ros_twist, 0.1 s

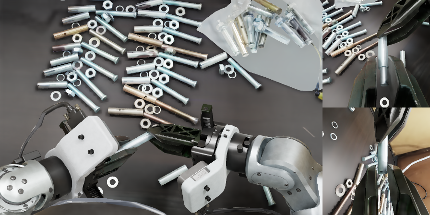R 260 5 99, 20 93 -30, 48 18 86, 11. L 237 42 108, 52 -66 -55, -79 -62 0, 10. Camera 85 -19 759, 31 3 -95, 9 -100 0

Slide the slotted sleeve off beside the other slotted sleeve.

right_twist: {linear: {x: 0.004, y: 0.000, z: 0.004}, angular: {x: 0.01, y: 0.04, z: -0.02}}
right_gripper: {position: 0.008}
left_twist: {linear: {x: -0.008, y: 0.004, z: -0.006}, angular: {x: 0.00, y: 0.00, z: 0.00}}
left_gripper: {position: 0.000}
